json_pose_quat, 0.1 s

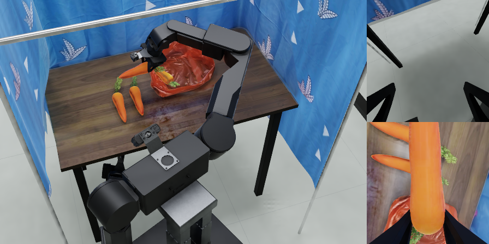R 591 -286 156, 29 21 -93, 95 -12 27, 40. L 494 -43 -226, 64 -55 -53, -71 -69 -13, 99. Base. Camera -552 495 1400, 50 -42 -76, -65 -76 0
{"right": {"position": [0.591, -0.286, 0.156], "rotation": [0.023, 0.726, 0.663, 0.181], "gripper": 0.040}, "left": {"position": [0.494, -0.043, -0.226], "rotation": [0.134, 0.794, -0.367, 0.466], "gripper": 0.099}, "base": [0.000, 0.000, 0.000]}

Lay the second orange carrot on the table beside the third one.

{"right": {"position": [0.600, -0.268, 0.157], "rotation": [0.035, 0.678, 0.706, 0.205], "gripper": 0.000}, "left": {"position": [0.494, -0.043, -0.225], "rotation": [0.133, 0.794, -0.367, 0.466]}}
